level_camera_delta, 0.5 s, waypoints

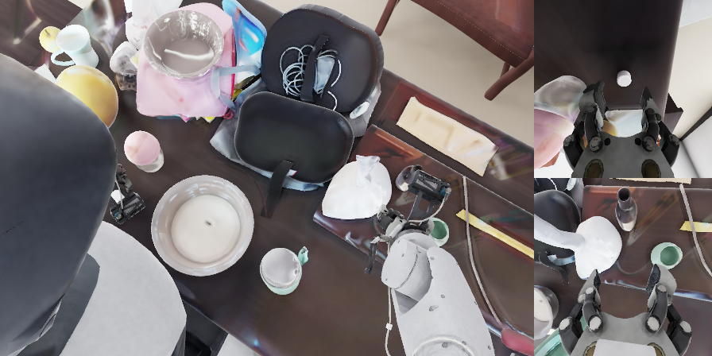R 280 847 195, 18 81 56, 90 10 -43, 84. L -375 955 286, -1 100 0, -76 -1 -64, 61. Camera 1007, 0 95 32, 100 0 0

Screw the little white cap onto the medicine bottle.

R538483587470510504499 L500500500500500500499
